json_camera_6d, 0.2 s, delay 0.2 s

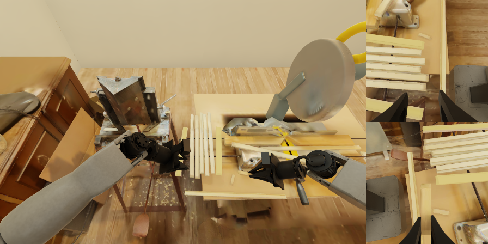R 252 190 655, -71 32 63, 17 -79 59, 11. L 7 149 653, 71 39 58, 4 81 -59, 35. Base. Head 0 56. Camera 823, 1 -58 -81
{"right": {"position": [0.252, 0.190, 0.655], "rotation": [-0.680, -0.530, -0.507, 0.172, -0.788, 0.592], "gripper": 0.011}, "left": {"position": [0.007, 0.149, 0.653], "rotation": [0.702, -0.445, -0.556, 0.042, 0.806, -0.591], "gripper": 0.035}, "base": [0.000, 0.000, 0.000], "head": [0.000, 0.973]}

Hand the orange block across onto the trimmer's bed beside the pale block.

{"right": {"position": [0.193, 0.182, 0.657], "rotation": [-0.647, -0.461, -0.608, 0.013, -0.804, 0.595], "gripper": 0.000}, "left": {"position": [0.070, 0.165, 0.649], "rotation": [0.702, -0.449, -0.553, 0.044, 0.802, -0.596], "gripper": 0.036}, "base": [0.000, 0.000, 0.000], "head": [0.000, 0.973]}
